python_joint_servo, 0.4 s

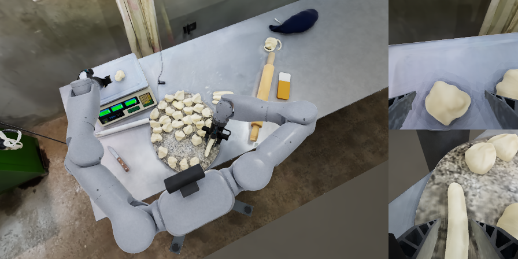R joints -2 -14 -29 -115 23 -16 67, 187 -174 42, -43 49 -76, 76 66 0, 34. L joints 172 71 -135 -39 -131 30 1, 729 215 143, 66 -9 -75, -14 -99 0, 81. Camera 42 -20 1044, 25 -11 -96, -42 -91 -1
right.servo_j([-0.037, -0.253, -0.511, -2.001, 0.402, -0.280, 1.171])
right.gripper.move(0.034)
left.servo_j([2.994, 1.238, -2.350, -0.679, -2.282, 0.523, 0.021])
left.gripper.move(0.081)

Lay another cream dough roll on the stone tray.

right.servo_j([0.058, -0.165, -0.452, -2.013, 0.499, -0.247, 1.309])
right.gripper.move(0.035)
left.servo_j([2.688, 1.017, -2.244, -1.258, -2.193, 0.407, 0.013])
left.gripper.move(0.083)
